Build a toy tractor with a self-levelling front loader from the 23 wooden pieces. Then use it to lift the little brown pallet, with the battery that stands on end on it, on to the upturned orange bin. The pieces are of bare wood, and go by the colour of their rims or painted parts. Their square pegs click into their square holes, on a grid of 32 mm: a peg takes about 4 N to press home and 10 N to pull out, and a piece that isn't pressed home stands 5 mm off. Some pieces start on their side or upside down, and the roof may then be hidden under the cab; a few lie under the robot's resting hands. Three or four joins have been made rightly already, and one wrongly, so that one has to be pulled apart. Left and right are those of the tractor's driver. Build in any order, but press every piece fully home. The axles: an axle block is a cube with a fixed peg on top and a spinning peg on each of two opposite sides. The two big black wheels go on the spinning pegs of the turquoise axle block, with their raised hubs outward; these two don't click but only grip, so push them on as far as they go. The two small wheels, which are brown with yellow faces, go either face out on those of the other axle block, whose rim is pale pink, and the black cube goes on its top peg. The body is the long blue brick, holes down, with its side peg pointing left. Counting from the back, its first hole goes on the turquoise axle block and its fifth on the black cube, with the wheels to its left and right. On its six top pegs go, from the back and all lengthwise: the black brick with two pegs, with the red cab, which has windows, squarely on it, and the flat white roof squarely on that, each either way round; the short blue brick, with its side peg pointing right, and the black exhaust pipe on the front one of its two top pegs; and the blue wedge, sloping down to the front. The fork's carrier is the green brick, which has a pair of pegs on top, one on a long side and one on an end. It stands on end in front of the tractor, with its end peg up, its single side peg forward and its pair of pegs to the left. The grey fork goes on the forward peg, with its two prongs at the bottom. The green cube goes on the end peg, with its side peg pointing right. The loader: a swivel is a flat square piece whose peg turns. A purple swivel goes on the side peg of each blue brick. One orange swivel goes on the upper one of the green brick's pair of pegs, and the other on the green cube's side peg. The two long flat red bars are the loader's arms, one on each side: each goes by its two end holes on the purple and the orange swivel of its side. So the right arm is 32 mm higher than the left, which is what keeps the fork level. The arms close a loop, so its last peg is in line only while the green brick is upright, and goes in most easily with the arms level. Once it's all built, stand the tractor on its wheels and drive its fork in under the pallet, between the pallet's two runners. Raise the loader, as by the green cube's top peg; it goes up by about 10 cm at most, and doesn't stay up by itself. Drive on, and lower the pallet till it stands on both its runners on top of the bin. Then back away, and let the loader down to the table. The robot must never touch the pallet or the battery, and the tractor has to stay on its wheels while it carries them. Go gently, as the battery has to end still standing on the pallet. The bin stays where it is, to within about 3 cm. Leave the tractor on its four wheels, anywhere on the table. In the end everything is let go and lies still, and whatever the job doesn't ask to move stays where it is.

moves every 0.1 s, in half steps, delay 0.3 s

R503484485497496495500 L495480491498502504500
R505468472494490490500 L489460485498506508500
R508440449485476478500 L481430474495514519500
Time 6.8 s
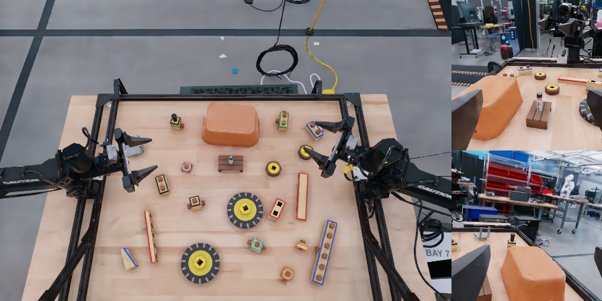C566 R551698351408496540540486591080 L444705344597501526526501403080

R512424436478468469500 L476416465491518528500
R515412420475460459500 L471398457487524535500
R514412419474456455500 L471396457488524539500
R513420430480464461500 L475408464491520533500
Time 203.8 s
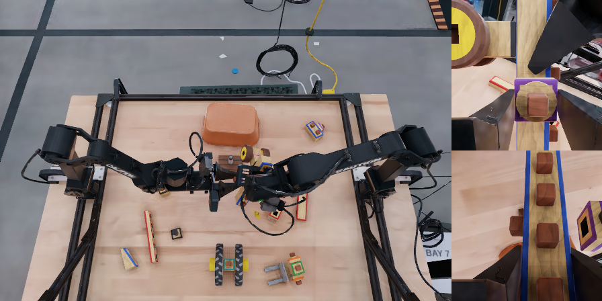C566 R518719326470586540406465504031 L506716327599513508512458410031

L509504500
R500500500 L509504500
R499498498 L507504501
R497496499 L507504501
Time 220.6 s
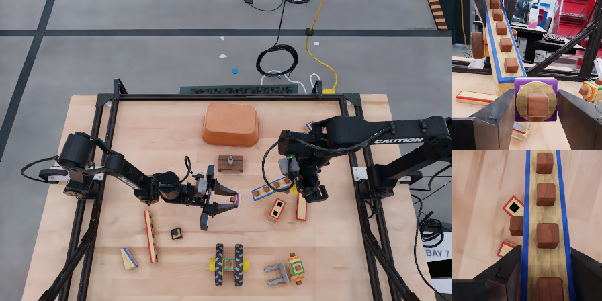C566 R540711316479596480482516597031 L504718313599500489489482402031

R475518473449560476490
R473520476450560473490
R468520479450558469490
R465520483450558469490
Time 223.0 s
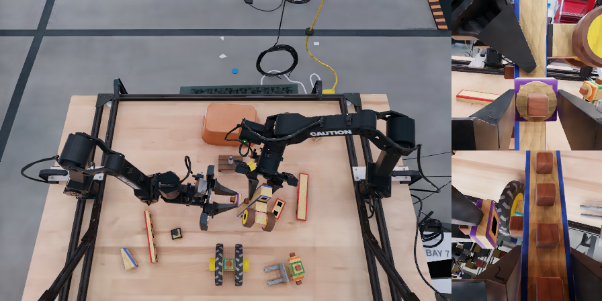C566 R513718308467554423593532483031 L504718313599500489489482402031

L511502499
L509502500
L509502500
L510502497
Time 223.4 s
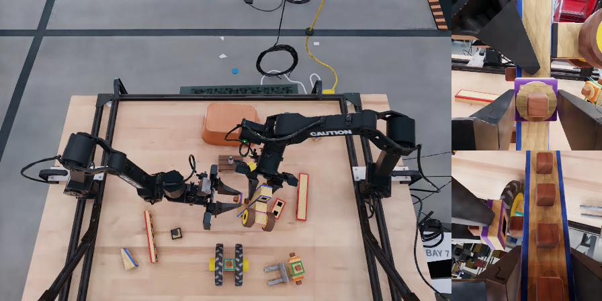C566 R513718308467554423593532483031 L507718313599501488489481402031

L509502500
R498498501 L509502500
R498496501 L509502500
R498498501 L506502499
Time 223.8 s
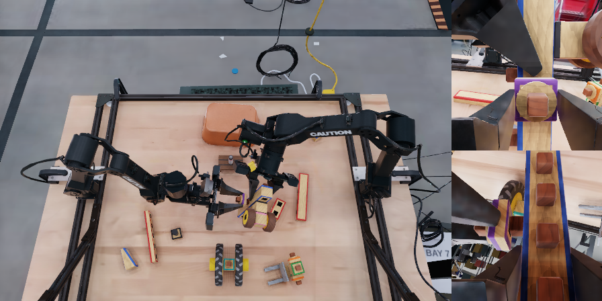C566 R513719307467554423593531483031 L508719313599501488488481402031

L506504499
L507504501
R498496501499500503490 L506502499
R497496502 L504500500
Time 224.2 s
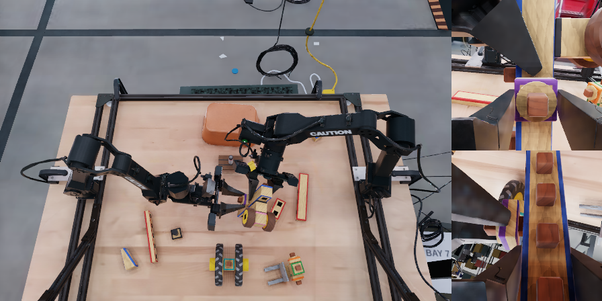C566 R513718308467554423593531483031 L510719312599501488488481402031

R497496502 L503504498
R497494502502500503490 L503502498
R497496502
R497496502
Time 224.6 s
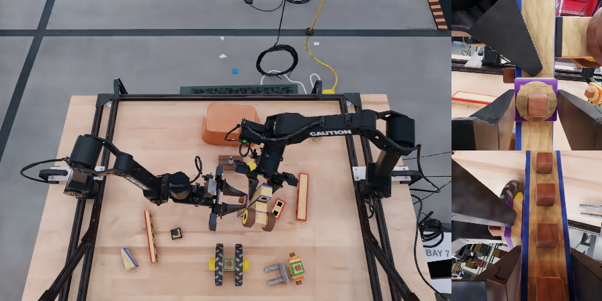C566 R513718308467554422593531482031 L511719312599501488488481402031

R497494502
R497496502
R495496503
R497496502
R497496502
R495496503
R498498501 L500500500
R502502499500500500490 L498498501
R502502499499500498490
R502500499
R503502498501500497490 L499498498
R503502498
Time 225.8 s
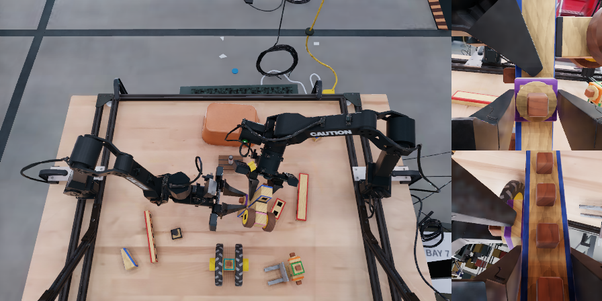C566 R513719308467554423593532483031 L511720312599501488488481402031

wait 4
R500500500 L500500500500500500524
R498498501 L501500502500500500524
L501500502500500500521
hold
L479498500
L458498503
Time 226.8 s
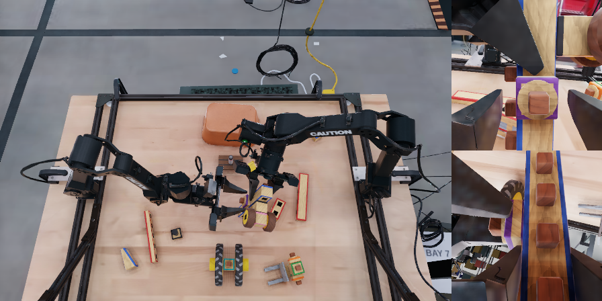C566 R513718307468554423594531483031 L510720313599502488489481402051

L430492505492496514500
L413484505483492526500
R491500500502504492490 L422470491474484547500
R482498501506510483490 L441462476467478564500
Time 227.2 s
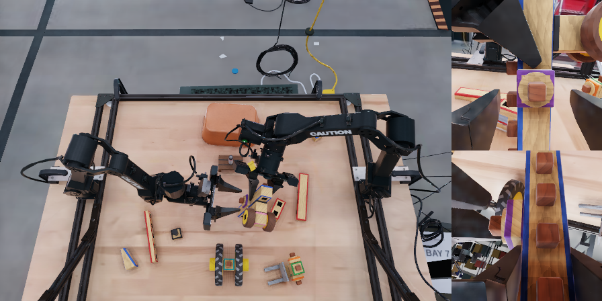C566 R513718307468554423593531483031 L505719313599502488489481403053

R472496504515524469490 L455446473472466569500
R467498507518534458490 L457446474481458568500
R468494509522544453490 L463432471494452559500
R471492510524552452490 L461430467504448555500
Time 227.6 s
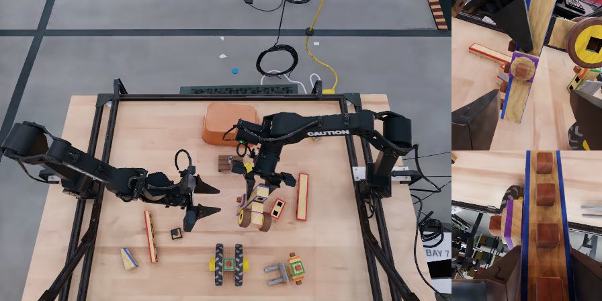C566 R511718308468559426595524479031 L490713310593536498512464407053

R470492512525556458490 L483444478511456540500
R469494511523558464490 L501462486518466527500
R471494510520550475490 L518496499512484514500
R473494509517544481490 L521518509505496504500
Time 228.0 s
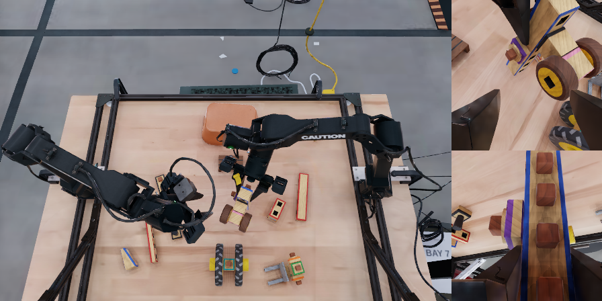C566 R505718311471580447588500452031 L481699304569568525554475420053

R478496506512530489490 L516518512
R480496505509524492490 L506508503
R490498503505512497490
hold
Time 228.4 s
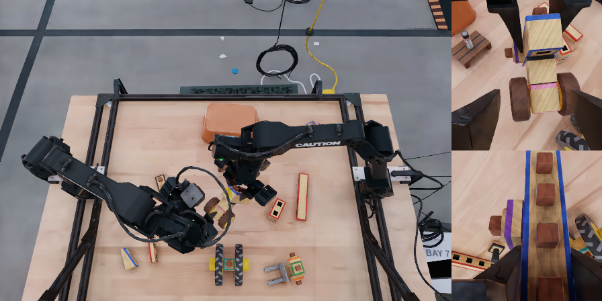C566 R501718314472591469567495426031 L484698304559572537564486425053

hold
hold
hold
hold
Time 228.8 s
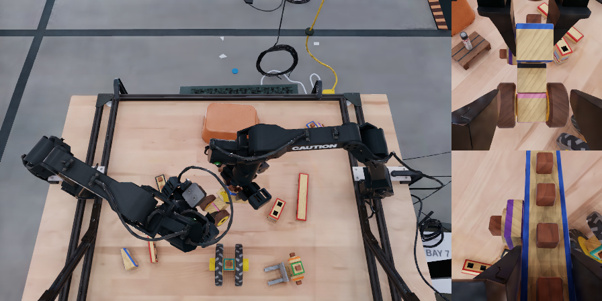C566 R499718314472592474561496421031 L484699304559572536564486424053

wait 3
L513514507501498502500
L525530516
L533542522
L536546523
L531538519
L522530515
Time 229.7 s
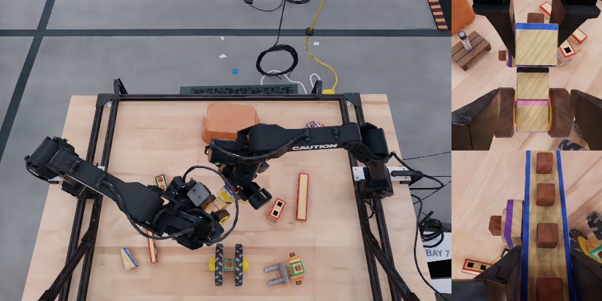C566 R499718314472592474561496421031 L487702306558572537565486425053

L511514507
L504504502
hold
hold
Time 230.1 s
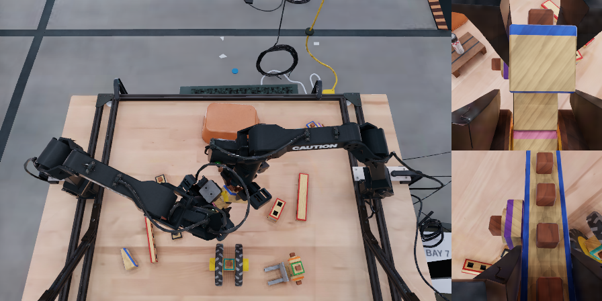C566 R499718314472592474561496421031 L493710309558572537565486425053

hold
L498502501501500502460
L500500500501500502460
L500498500500500500460
L500500500500500500470
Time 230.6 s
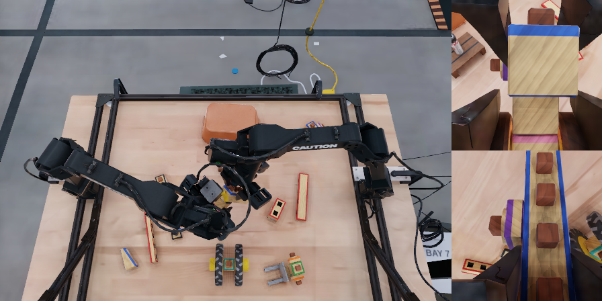C566 R499718314472592474561496421031 L493710309558572537565486425048

L500502500500500500470
L500498500500500500470
hold
hold
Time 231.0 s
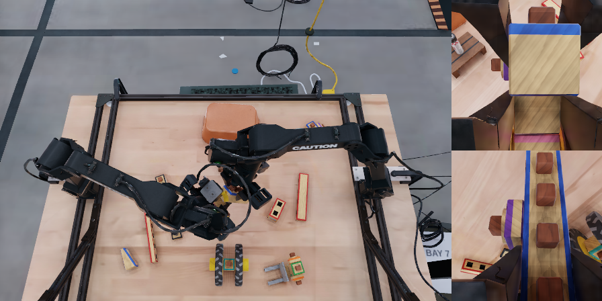C566 R499718314472592474562496421031 L493710309558573537565487425031

hold
hold
hold
hold
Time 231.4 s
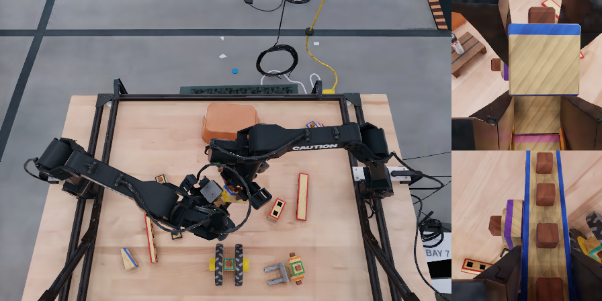C566 R499718314472592474562496421031 L493710309558573537565487425031

hold
L499502498
R501500502 L496504498
R502500503 L496506498499502503490
R500498504 L498506497
R500498504 L496508493
R500498504502502499490 L494508494
R502500503 L493510492499502503490
R502496503 L491510489
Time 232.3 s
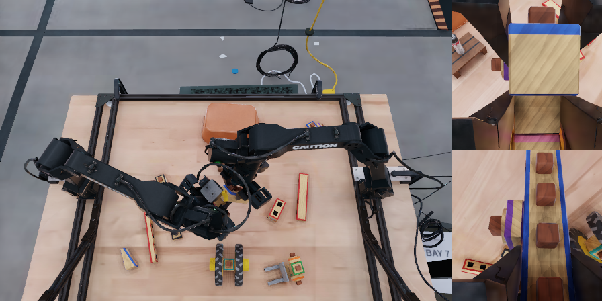C566 R499717314472592474561496421031 L493710310558573538565487425031

R503498505 L490512487498502505490
R503498505 L490514487498502505490
R503498505 L493510488
R501496506 L494510490
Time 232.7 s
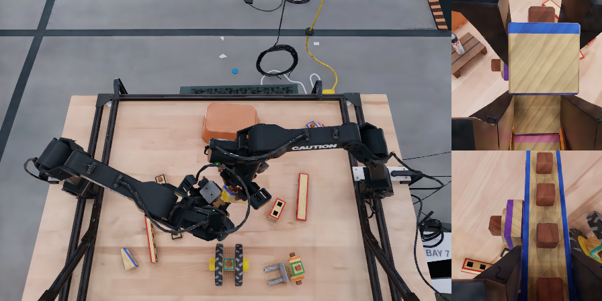C566 R499718314472592474562496421031 L493710309558572538565487425031

R498496505 L495510491
R497498499
hold
hold
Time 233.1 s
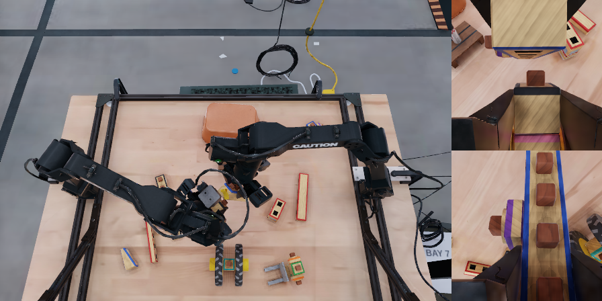C566 R500717316472593475560497420031 L491712307556575536564488424031

hold
hold
hold
R514508517506498499490
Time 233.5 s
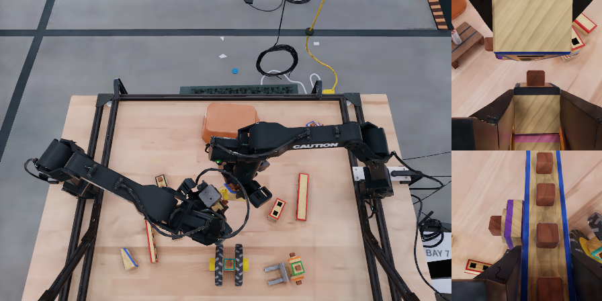C566 R500717316472593475561497421031 L491712307556575536564488424031

R526514534512496498490
R547528558528492493490
R560536578540490489490
R573546592554482481490
R578548598564476475490
R581548599567470469490
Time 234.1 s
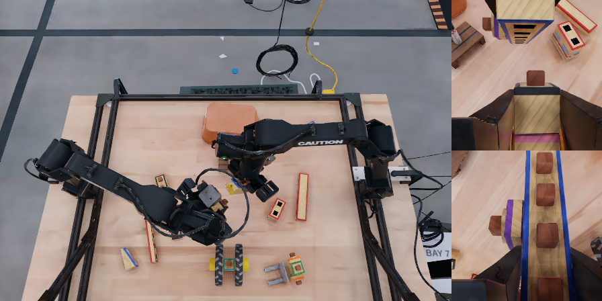C566 R506720324475596485564504423031 L491712307556575536564488424031

R578548596564468464490
R575550596561468458490
R577552595559468455490
R571560589552472457490
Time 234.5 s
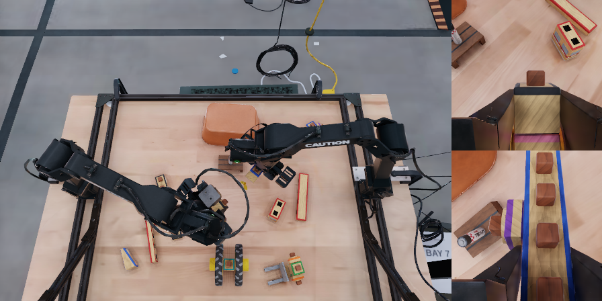C566 R522728344492597523579521442031 L491712307556575536564488424031

R568568583544474459490
R544570558529482470490
R526572534519488480490
R507558512508494493490
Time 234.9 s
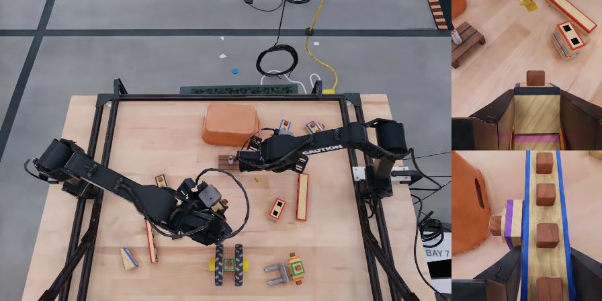C566 R536738362509581558594512468031 L491712307556575536564488424031

R505544504
R497522499
R500508500
hold
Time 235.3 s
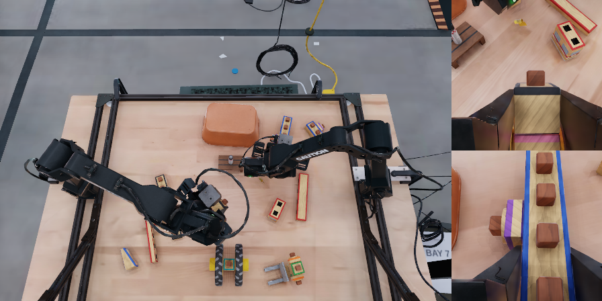C566 R541751368512573567597505477031 L491712307556575536564488424031

hold
R500500500500500500523
R500500500500502500523
R500500500500500500521
R501500502502500499505
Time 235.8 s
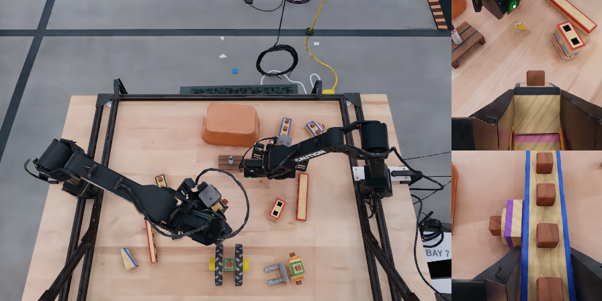C566 R541752368512573567597505477032 L491712307556575536564488424031

hold
hold
hold
hold
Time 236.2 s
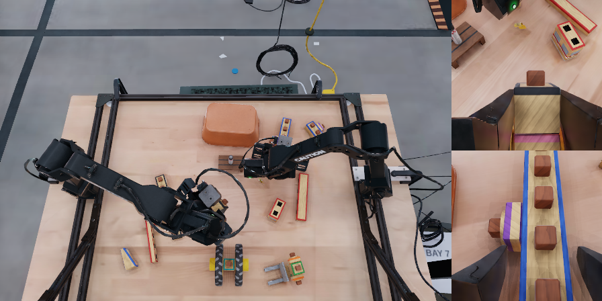C566 R541752369513573568597504477053 L491712307556575536564488424031

hold
R496484484 L501500513496506509490
R492468470 L502498529490512519490
R494440465485504494500 L503496546480522530490
R497422470472508491500 L502496552472530536490
R507428512447512488500 L503496554459540533490
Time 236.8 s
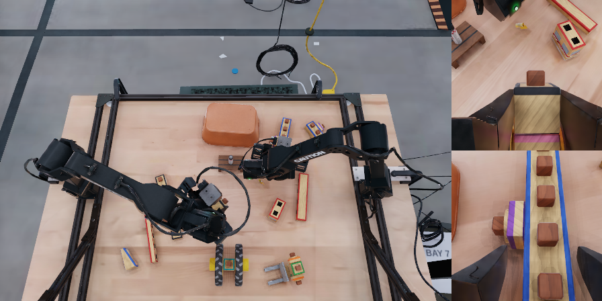C566 R540751367513572568597505477053 L491712309554577533563489423031

R521446550430514487500 L503494554450544529490
R523460572422510500500 L504494551442546512490
R521468569422506512500 L503492549438544500490
R518478573427502530500 L504494551440536483490
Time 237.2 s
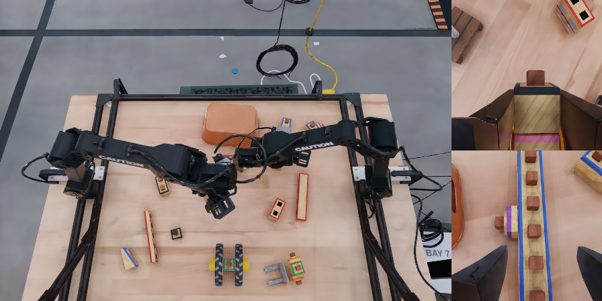C566 R540738365522586546595492471053 L492711319539592503548483414031

R516482576434500542500 L504490551444532474490
R519504570451500544500 L504494548455522470490
R511522565466500545500 L504490544462514469490
R507536528482500524500 L503494533475508475490
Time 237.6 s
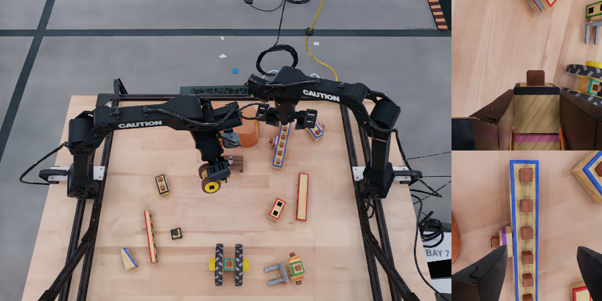C566 R544734379511599495595488472053 L494711330535582455524446420031

R498540504493500511500 L502496529482506480490
R498526492 L499498514491504492490
R499508498
hold
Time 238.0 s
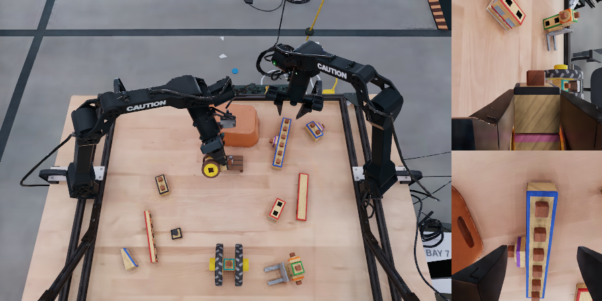C566 R545738387488596474596505473053 L495710337545561434505425434031

hold
hold
hold
hold
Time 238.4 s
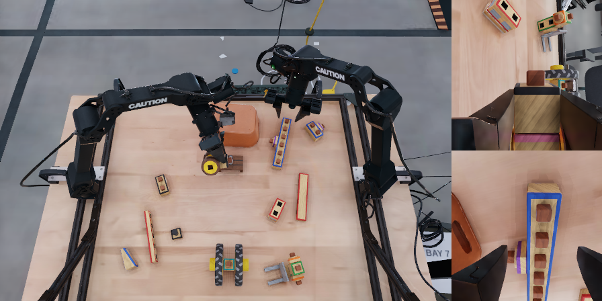C566 R545740387488596474596505472053 L495710338545558432502423436031

R501522493
R499542487
R496560481499498498500
R493566483
R497556486
R497540490
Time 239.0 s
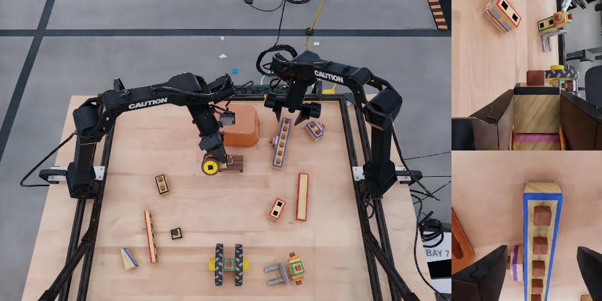C566 R545745385488596474596505473053 L495710338545558432502423436031

R496518498
R499506498
hold
hold
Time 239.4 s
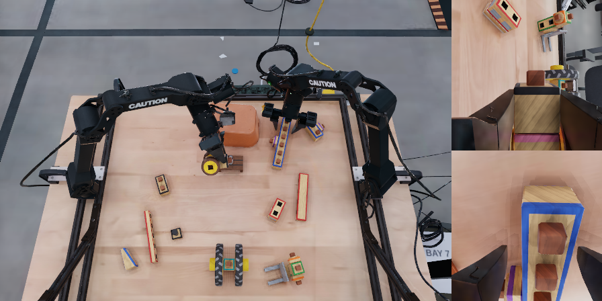C566 R545755383489596474596504474053 L495710338545558432502423436031

hold
R500502500500500500460
R500500500500500500460
R500500500500500500460
R500500500500500500470
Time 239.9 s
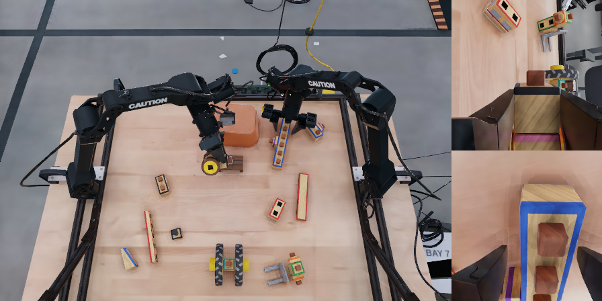C566 R545755382489596473596504474048 L495710338545558432502423436031

R501500502500500500470
R501500502500500500470
hold
hold
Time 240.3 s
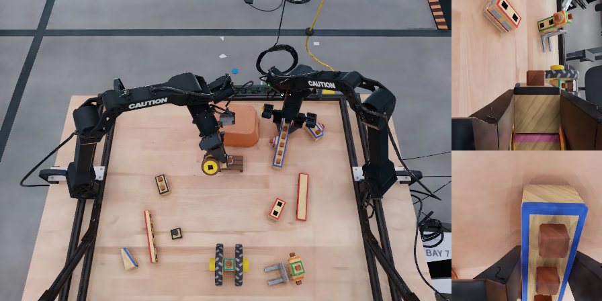C566 R545756382489596473596504474031 L495710338545558432502423436031

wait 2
R502478499
R502456499
R485428478511490519490
R472412458519480538490
R459414440526470554490
R454420432531464563490
R453432430533460566490
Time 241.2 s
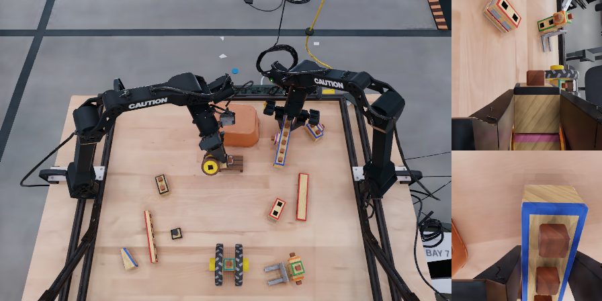C566 R543745380483596477597512477031 L495710338545558432502423436031

R453438433532458565490
R455444436531458563490
R455446436531456563490
R451446434532456565490
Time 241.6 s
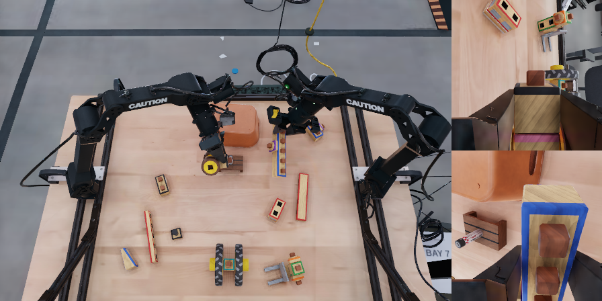C566 R532728367447584487584554507031 L495710338545558432502423436031

R450446432534456564490
R443446429533458562490
R439446424530460561490
R432458437523468549490
